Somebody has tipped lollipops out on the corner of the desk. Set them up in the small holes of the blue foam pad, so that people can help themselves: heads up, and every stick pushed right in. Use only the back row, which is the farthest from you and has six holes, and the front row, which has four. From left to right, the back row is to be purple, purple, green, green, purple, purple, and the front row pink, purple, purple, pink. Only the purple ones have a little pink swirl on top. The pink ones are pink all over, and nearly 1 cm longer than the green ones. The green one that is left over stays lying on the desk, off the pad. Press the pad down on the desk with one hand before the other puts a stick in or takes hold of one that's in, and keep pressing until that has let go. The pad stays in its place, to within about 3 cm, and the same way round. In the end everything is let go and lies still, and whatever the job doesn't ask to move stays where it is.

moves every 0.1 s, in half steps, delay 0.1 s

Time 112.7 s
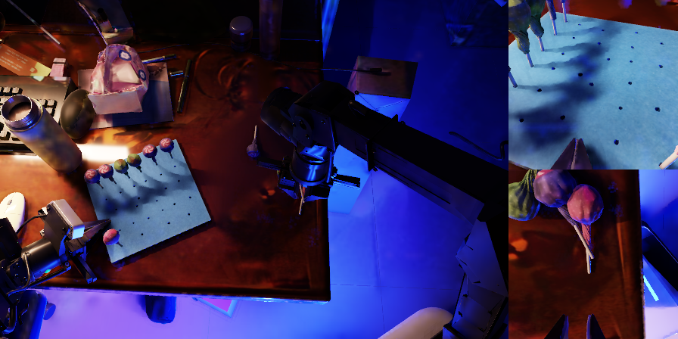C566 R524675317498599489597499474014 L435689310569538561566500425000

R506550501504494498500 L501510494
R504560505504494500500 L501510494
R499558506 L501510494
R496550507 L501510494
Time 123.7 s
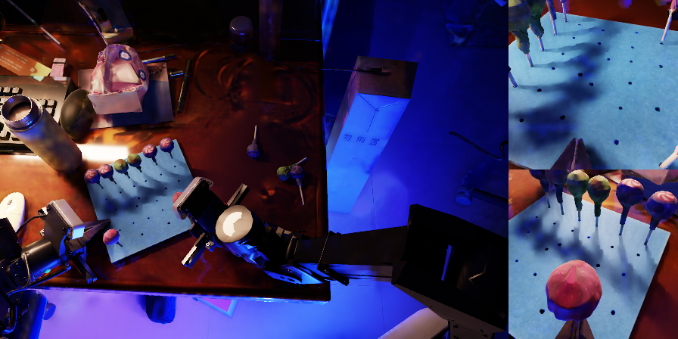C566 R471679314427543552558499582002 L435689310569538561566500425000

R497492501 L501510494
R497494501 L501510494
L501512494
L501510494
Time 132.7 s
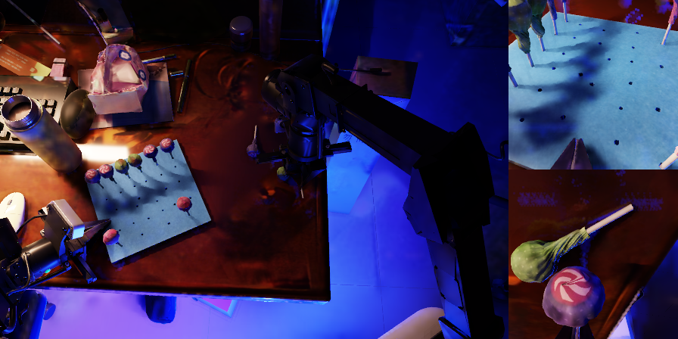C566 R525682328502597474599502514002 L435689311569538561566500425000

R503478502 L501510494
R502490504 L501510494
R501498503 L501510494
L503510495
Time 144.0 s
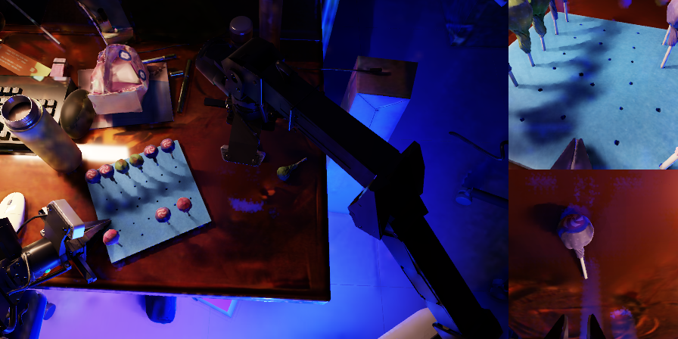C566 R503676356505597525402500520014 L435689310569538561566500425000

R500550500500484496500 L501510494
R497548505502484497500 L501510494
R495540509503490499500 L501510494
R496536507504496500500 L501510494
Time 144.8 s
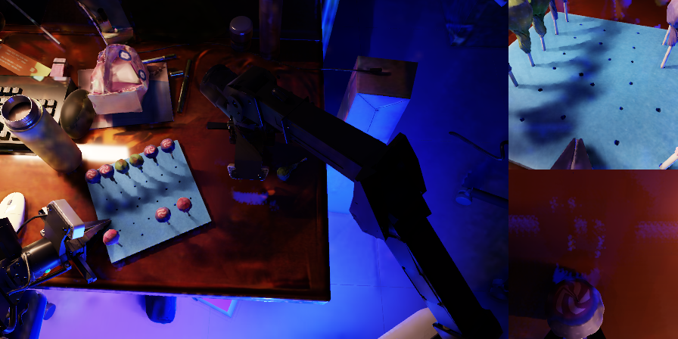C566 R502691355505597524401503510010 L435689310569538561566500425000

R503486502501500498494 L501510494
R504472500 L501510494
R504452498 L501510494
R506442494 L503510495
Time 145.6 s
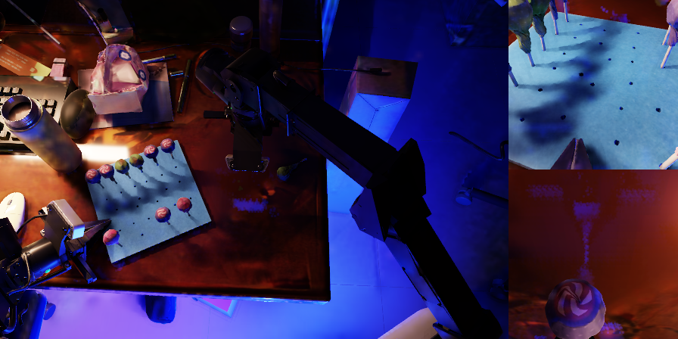C566 R502679354505597524400503509003 L435689310569538561566500425000

R503494502 L501510494
R502494504 L501510494
R503498502 L501510494
R503498502 L503510495
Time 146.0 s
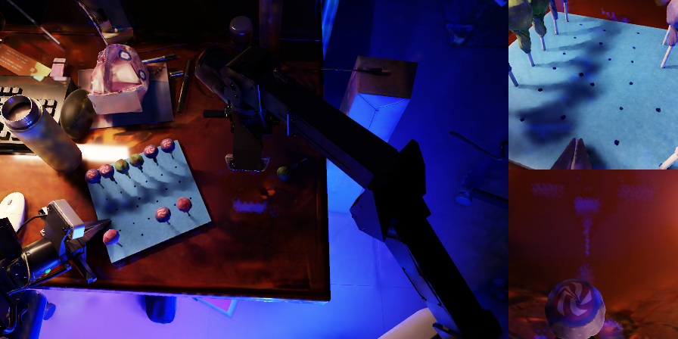C566 R502678354505597524400503509003 L435689310569538561566500425000

R503498502 L503510495
L501510494
L501510494
L501510494
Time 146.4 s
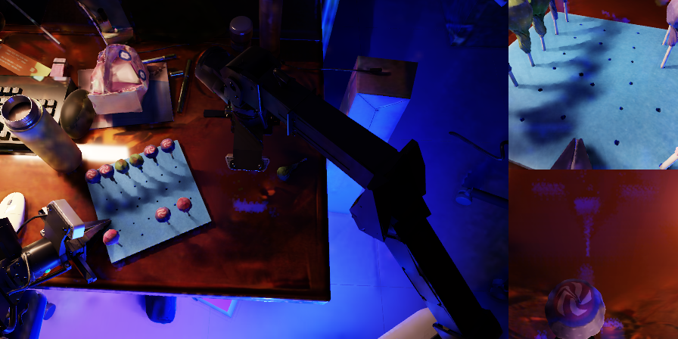C566 R503678354506597524401504509003 L435689310569538561566500425000

L501510494
L501510494
R488484488505516510498 L501510494
R479472476512532519498 L503510495
R461454460519556535498 L503510495
R448444450522570546498 L501510494
R443440447521580555498 L501510494
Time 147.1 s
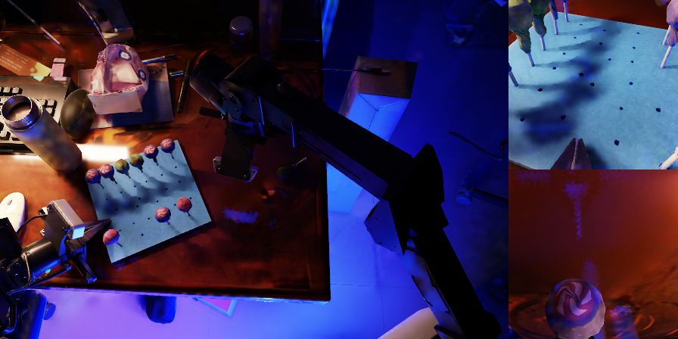C566 R499673348500595531406490531003 L435689310569538561566500425000

R445438448518584560498 L501510494
R445442448514582567498 L501510494
R446444447509580571498 L501510494
R441450443504576575498 L501510494
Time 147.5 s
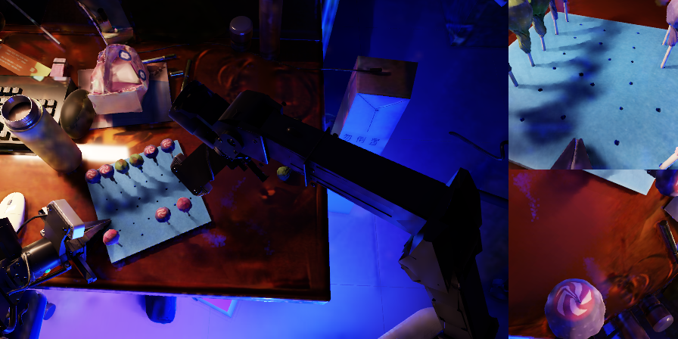C566 R489662337486588545440456567003 L435689310569538561566500425000

R439454442501574580498 L503510495
R435466438496568584498 L501510494
R433472437494564587498 L501510494
R428482433489558592498 L501510494
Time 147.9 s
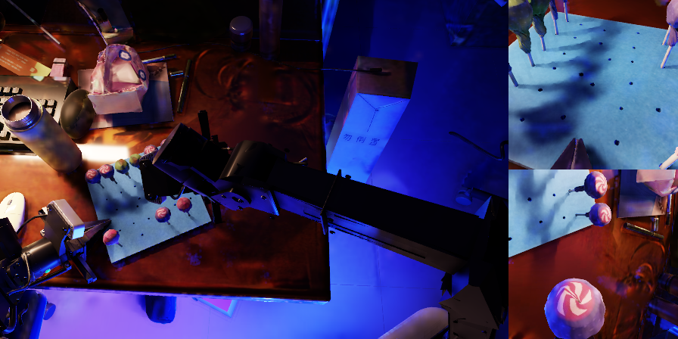C566 R479655325469577555497441581003 L435689311569538561566500425000

R425488431486552594498 L501510494
R422498428479546597498 L503510495
R421502425476542598498 L501510494
R421518437475536592498 L501510494
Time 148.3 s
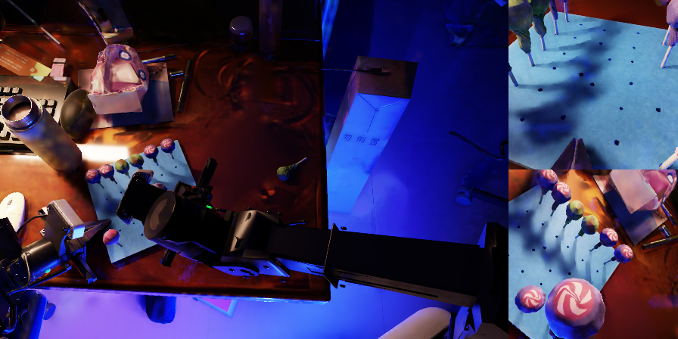C566 R467657310449561561549462578003 L435689311569538561566500425000

R421532448475530585498 L501510494
R441552481482518554498 L501510494
R460556509490510529498 L501510494
R469552521498504515498 L501510494
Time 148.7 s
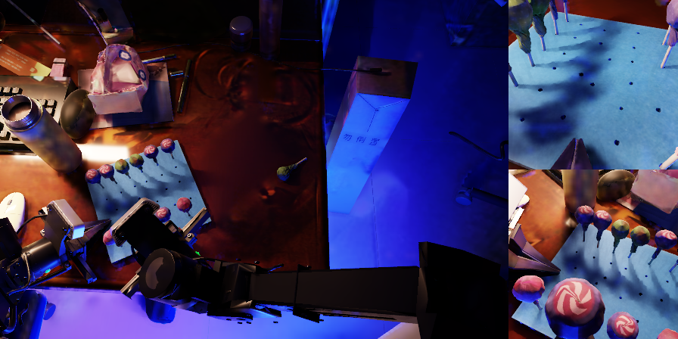C566 R456665301437546563569495572003 L435689311569538561566500425000

R472558520499502509498 L503510495
R474554517 L501510494
R476548513 L501510494
R480522509 L501510494
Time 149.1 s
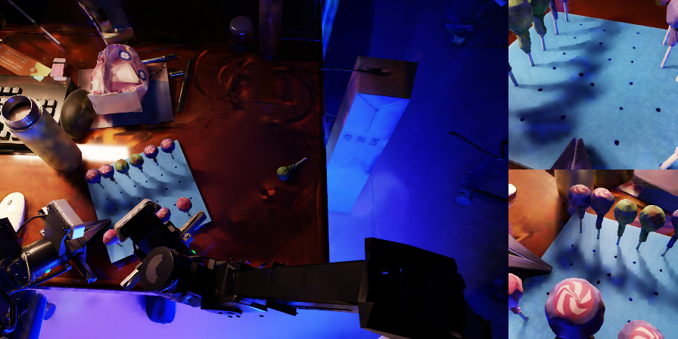C566 R453677305438545564571498570003 L435689311569538561566500425000

R486504503 L503510495
R488494500 L501510494
R491496499 L501510494
R494500499 L501510494
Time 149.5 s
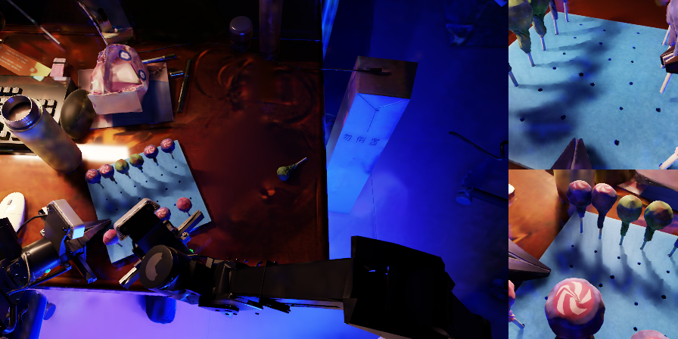C566 R451678306437543564571499570003 L435689311569538561566500425000

L501510494
L501510494
L501510494
L503510495
L501510494
L501510494
R494500494501494498498 L501510494
R488502488501488498498 L501510494
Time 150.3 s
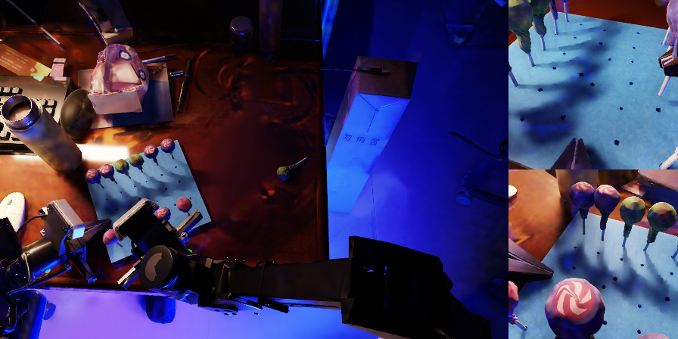C566 R451678306436543564570500571003 L435689311569538561566500425000

R490510489500490500498 L501510494
R497516493 L503510495
R501520498 L501510494
R503520499 L501510494
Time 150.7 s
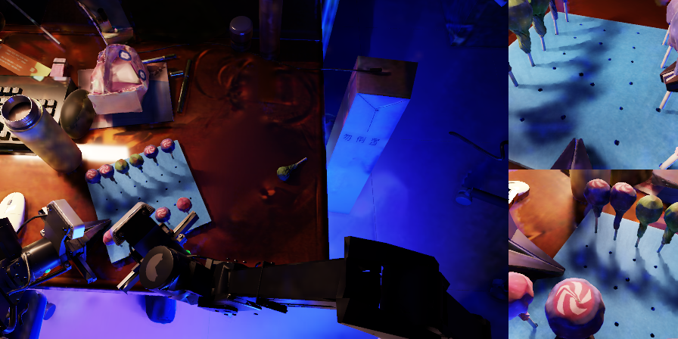C566 R449680305433543561567500574003 L435689311569538561566500425000

R503520499 L501510494
R503520499 L501510494
R503516499 L501510494
R503512499 L503510495
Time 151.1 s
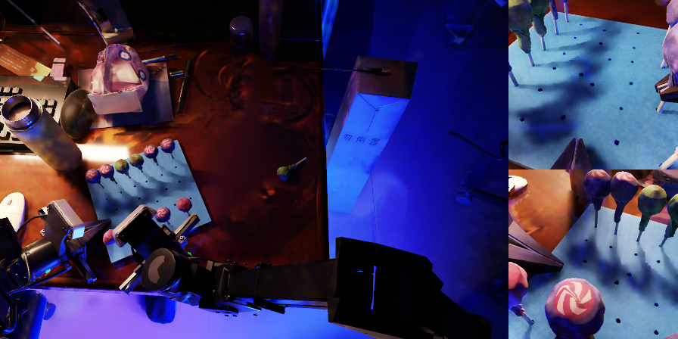C566 R449682305433542561567500574003 L435689311569538561566500425000

R503510499 L503510495
R503506499 L501510494
R503504499 L501510494
R501504498 L501510494
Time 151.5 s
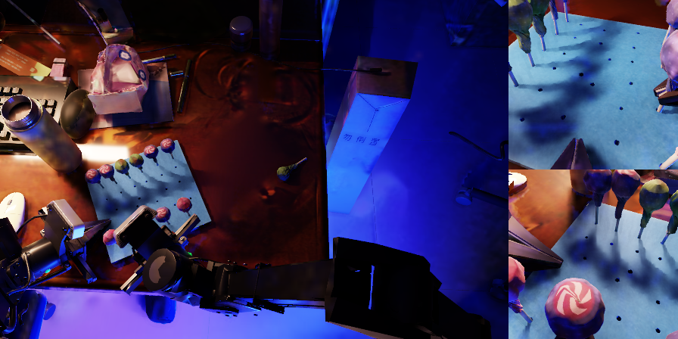C566 R449683305433542561567500574003 L435689311569538561566500425000

R501504498 L501510494
R501504498 L501510494
L503510495
L503510495
L501510494
L501510494
L501510494
L501510494
L501510494
R501504498 L503510495
R501506498 L503510495
R503506499 L501510494
R502504501 L501510494
R501504498498498499514 L501510494
R501504498498498499513 L501510494
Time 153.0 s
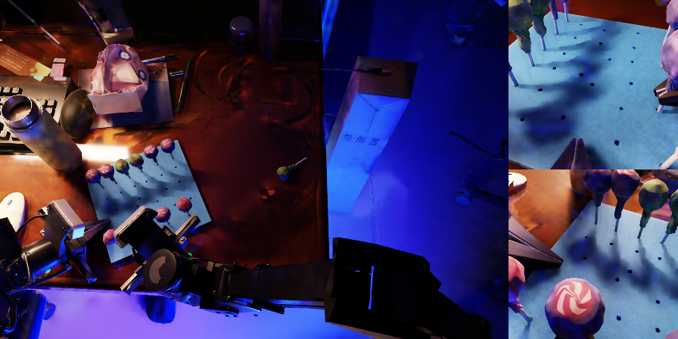C566 R449683305433542561567500574004 L435689311569538561566500425000

R500504500500498500510 L501510494
R497490505 L501510494
R497486505 L503510495
R497490505 L501510494
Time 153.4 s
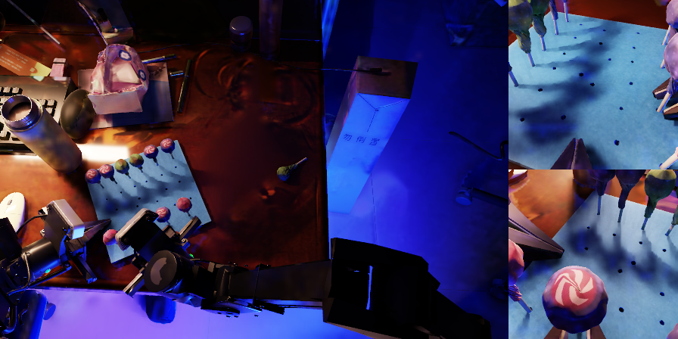C566 R450685304433544559566499575014 L435689311569538561566500425000

R511486493 L501510494
R523480481 L501510494
R538466472 L501510494
R546454469 L503510495
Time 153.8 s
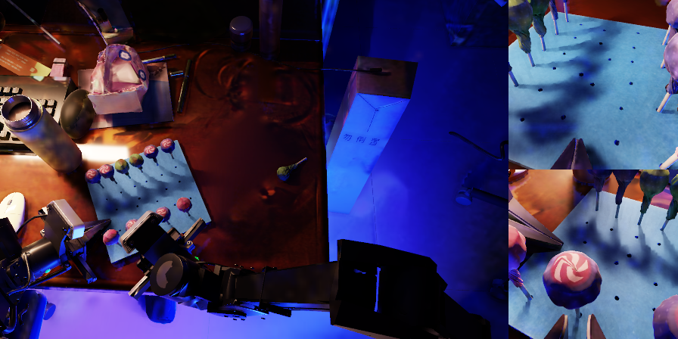C566 R453684302433544559565499576014 L435689311569538561566500425000

R553446485501504503509 L501498494
R556442501501504503509 L500486493
R549450508500504500506 L501482491
R556448512500502500509 L500462481497500498514
